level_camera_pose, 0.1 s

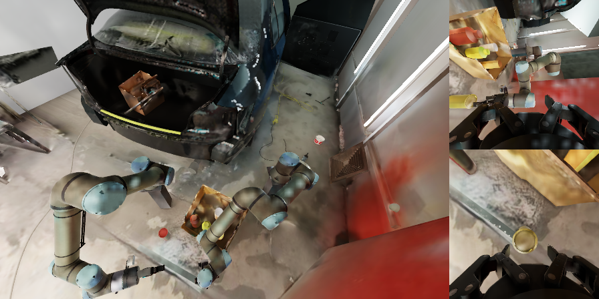R -55 1308 2, 0 100 0, 98 0 21, 87. L -263 1003 43, 96 14 25, 15 -99 -5, 87. Camera 1508, 3 77 63, 100 -4 0
R486827250500600500598500521087 L434751261596514525515401495087

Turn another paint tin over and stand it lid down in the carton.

R485842250500600500598500521088 L434751261596514526515401495087
